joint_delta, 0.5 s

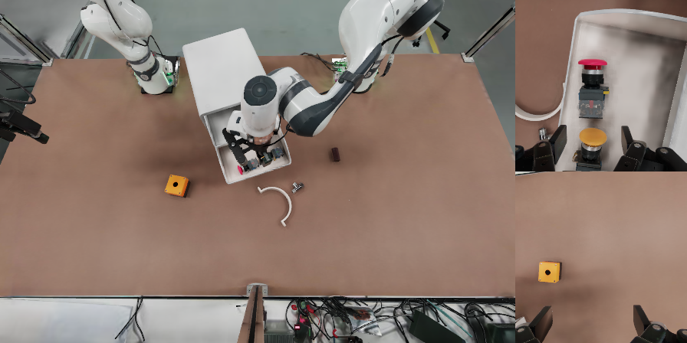R joints -4 -3 0 -95 2 98 1, 568 -557 462, 7 1 -100, -9 -100 -2, 85. L joints -27 36 -26 -78 14 112 9, 507 15 223, -2 -5 -100, -87 -48 4, 60. Camera 826 28 938, -33 -2 -94, 0 100 -2

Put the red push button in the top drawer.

L494512501526505479490499
